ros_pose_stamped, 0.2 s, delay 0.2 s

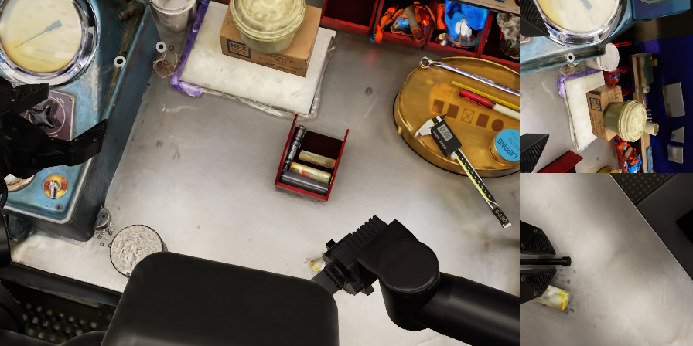R 268 -131 15, 1 0 -100, 59 81 0, 16. L 371 319 271, 77 -26 -58, -30 -95 4, 103. Camera 71 -36 1156, 29 8 -95, 27 -96 0
right_pose: {position: {x: 0.2685, y: -0.1311, z: 0.0149}, orientation: {x: 0.311, y: 0.950, z: 0.000, w: 0.005}}
right_gripper: {position: 0.0165}
left_pose: {position: {x: 0.3706, y: 0.3192, z: 0.2707}, orientation: {x: 0.882, y: -0.123, z: 0.447, w: 0.088}}
left_gripper: {position: 0.1030}

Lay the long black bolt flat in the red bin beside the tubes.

right_pose: {position: {x: 0.2680, y: -0.1304, z: 0.0144}, orientation: {x: 0.307, y: 0.952, z: 0.000, w: 0.005}}
right_gripper: {position: 0.0000}
